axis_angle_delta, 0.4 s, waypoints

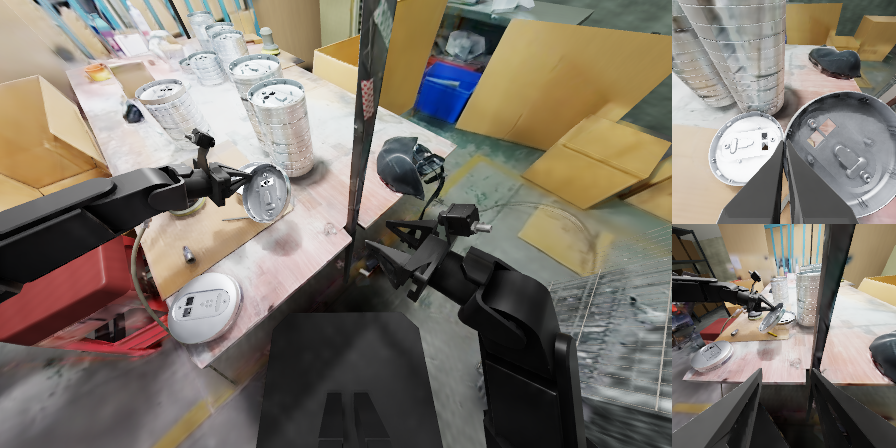R 355 -46 186, 66 71 -23, 71 -70 -11, 54. L 552 250 127, 65 -59 -48, -67 -74 0, 4. Base. Camera 215 27 461, 51 1 -86, -1 -100 -1

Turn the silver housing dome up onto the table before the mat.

right position: -2.0 7.3 -0.6; rotation: 0.84 0.32 0.43 9.3; gripper: 5.5
left position: -4.8 -3.0 1.4; rotation: -0.64 -0.76 0.10 16.8; gripper: 0.0
base: 0.0 0.0 0.0
